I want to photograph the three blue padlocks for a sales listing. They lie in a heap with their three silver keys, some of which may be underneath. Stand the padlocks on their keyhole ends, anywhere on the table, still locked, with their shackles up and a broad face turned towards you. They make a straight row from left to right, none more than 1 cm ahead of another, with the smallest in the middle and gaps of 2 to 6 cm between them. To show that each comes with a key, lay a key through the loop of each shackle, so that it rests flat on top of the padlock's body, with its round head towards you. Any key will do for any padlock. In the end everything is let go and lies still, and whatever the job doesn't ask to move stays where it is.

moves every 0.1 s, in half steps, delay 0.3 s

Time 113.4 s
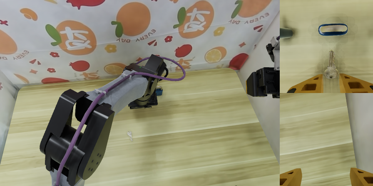C557 R581614327501591541600501494054 L499669346494596527599503510015

L505504509
L506506517
L505506521502498498500
L499504520
L497498522502496498500
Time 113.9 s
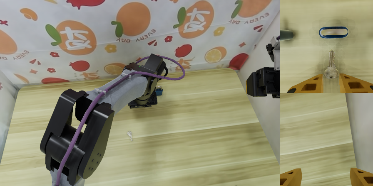C557 R581614327501591541600501494054 L500669347494596528599503510015

L497492528504496497500
L498494518
L496496514
L498498514502498498500
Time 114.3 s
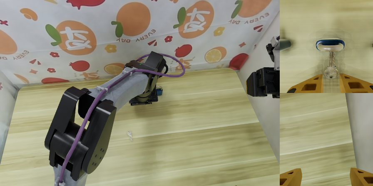C557 R581614327501591541600501494054 L500669351495596529599502511015

L500498516
L498498516502498498500
L498496518502498498500
L498498516502498498500
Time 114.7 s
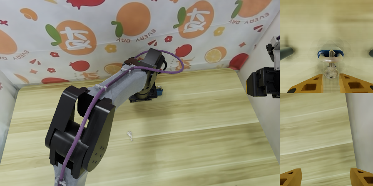C557 R581614327501591541600501494054 L500668353495595530599501512015

L499498512
L499502506
hold
hold
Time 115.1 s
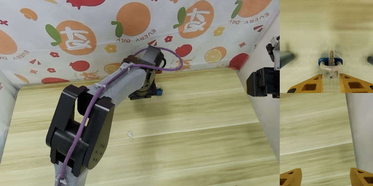C557 R581614327501591541600501494054 L499667356496595532599500514015

hold
hold
hold
hold
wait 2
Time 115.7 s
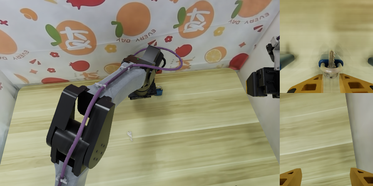C557 R581614327501591541600501494054 L499668356495595532599500514015

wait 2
L500498500500500500521
L500498500500500500521
L500500500500500500513
hold
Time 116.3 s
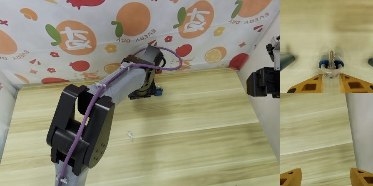C557 R581614327501591541600501494054 L499668356495595532599500514019

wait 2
L503494478498502500500
L505488458498504502500
L506458432498506502500
L509422410500508500500
L513400413498544500500
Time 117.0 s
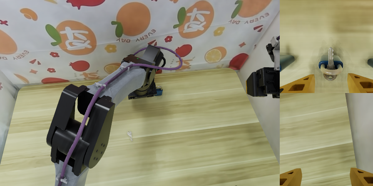C557 R581614327501591541600501494054 L499668356495595532599500514035

L508404416494576501500
L499446425485604508500
L493484425478620515500
L489504428475628521496
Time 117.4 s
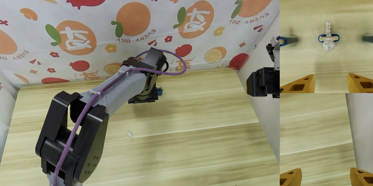C557 R581614327501591541600501494054 L500660348498595532600501503035

L488502432477632521500
L490500434483634522500
L494500439485634522500
L493502443489634521500
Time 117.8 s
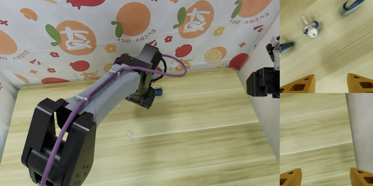C557 R581614327501591541600501494054 L500657342505597524587507452033

L491502444493636521500
L491506442495636522495
L490508438497636522495
L490506438501636520495
